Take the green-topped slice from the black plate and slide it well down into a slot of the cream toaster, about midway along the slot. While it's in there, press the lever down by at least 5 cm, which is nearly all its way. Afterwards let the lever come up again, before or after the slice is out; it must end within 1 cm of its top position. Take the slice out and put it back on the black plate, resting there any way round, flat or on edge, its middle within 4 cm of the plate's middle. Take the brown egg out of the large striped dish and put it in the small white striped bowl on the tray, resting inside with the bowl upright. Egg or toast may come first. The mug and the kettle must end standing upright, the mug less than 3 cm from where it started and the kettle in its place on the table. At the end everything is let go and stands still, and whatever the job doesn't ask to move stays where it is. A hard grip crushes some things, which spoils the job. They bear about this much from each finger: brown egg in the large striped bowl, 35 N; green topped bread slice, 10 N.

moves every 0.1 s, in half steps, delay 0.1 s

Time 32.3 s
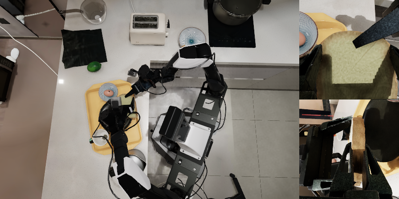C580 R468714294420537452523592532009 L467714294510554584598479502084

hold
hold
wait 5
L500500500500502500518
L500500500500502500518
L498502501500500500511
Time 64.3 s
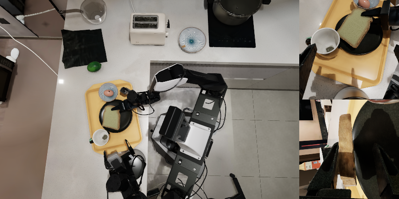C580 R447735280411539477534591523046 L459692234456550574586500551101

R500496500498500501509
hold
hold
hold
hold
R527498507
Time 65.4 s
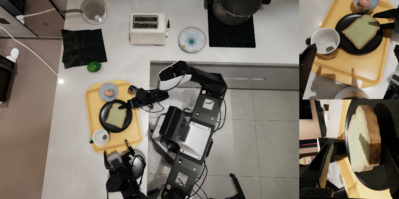C580 R460735283411539476535591522061 L459692234456550574586500551101

R536434512
R522422510
R517414503
R515412504
R510440502
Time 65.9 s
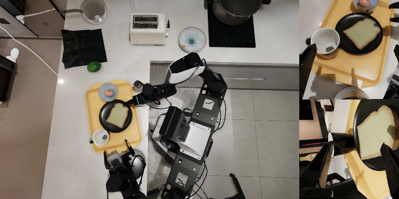C580 R467722286411540477535591522061 L459692234456550574586500551101

R503466501
R500488500
hold
hold
hold
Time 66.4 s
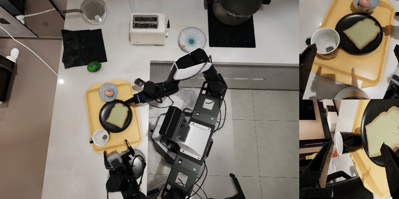C580 R468716286410538477533592522061 L459692234456550574586500551101

hold
hold
hold
hold
hold
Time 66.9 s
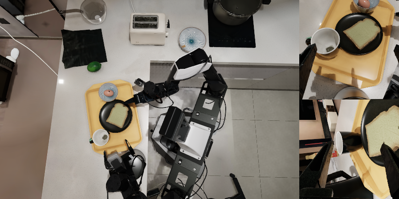C580 R468716286410538477534592522061 L459692234456550574586500551101

hold
hold
hold
hold
hold
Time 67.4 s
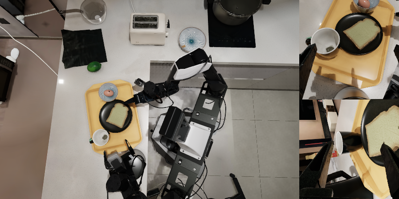C580 R468716286410538477534592522061 L459692234456550574586500551101

done
